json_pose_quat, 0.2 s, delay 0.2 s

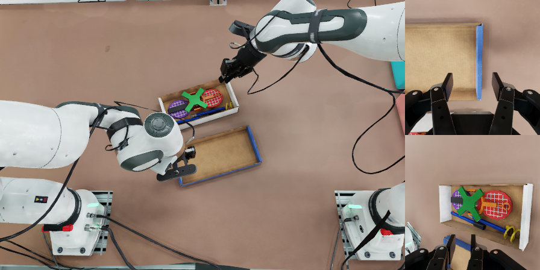R 435 -17 193, -19 59 -79, 23 -75 -62, 26. L 162 154 81, -3 -1 -100, -26 97 0, 62. Camera -65 22 1036, 33 4 -94, 1 -100 -4
{"right": {"position": [0.435, -0.017, 0.193], "rotation": [0.321, -0.934, -0.144, 0.053], "gripper": 0.026}, "left": {"position": [0.162, 0.154, 0.081], "rotation": [0.015, 0.131, -0.991, 0.001], "gripper": 0.062}}

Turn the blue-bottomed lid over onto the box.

{"right": {"position": [0.435, -0.016, 0.193]}, "left": {"position": [0.161, 0.167, 0.055], "rotation": [-0.002, 0.140, -0.990, 0.003]}}
